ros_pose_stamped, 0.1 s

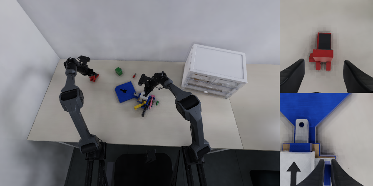R 411 -2 73, 12 36 -92, 94 -35 -1, 7. L 520 417 110, 37 -12 -92, -32 -95 0, 51. Camera -93 13 992, 46 2 -89, 3 -100 -1
right_pose: {position: {x: 0.4114, y: -0.0023, z: 0.0729}, orientation: {x: -0.807, y: -0.557, z: -0.158, w: 0.117}}
right_gripper: {position: 0.0074}
left_pose: {position: {x: 0.5196, y: 0.4174, z: 0.1100}, orientation: {x: 0.967, y: -0.162, z: 0.194, w: 0.030}}
left_gripper: {position: 0.0508}

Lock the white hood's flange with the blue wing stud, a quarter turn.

right_pose: {position: {x: 0.4132, y: -0.0043, z: 0.0696}, orientation: {x: -0.806, y: -0.559, z: -0.157, w: 0.112}}
right_gripper: {position: 0.0000}
left_pose: {position: {x: 0.5196, y: 0.4174, z: 0.1100}, orientation: {x: 0.967, y: -0.162, z: 0.194, w: 0.031}}
left_gripper: {position: 0.0516}
